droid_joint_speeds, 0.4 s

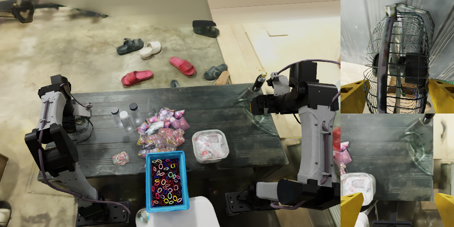R joints -13 77 97 -84 -6 -11, 272 -352 305, 45 1 -89, 0 -100 -2, 94. L joints 15 113 98 -65 -15 98, 391 463 131, 9 30 -95, -98 -13 -14, 75. Camera -109 25 935, 52 -2 -85, -8 -100 -2

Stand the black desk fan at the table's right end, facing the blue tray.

[0.00, 0.00, 0.00, 0.00, 0.00, 0.00, 0.00, 0.00, 0.00, 0.06, -0.06, 0.00, 0.00, 0.63]
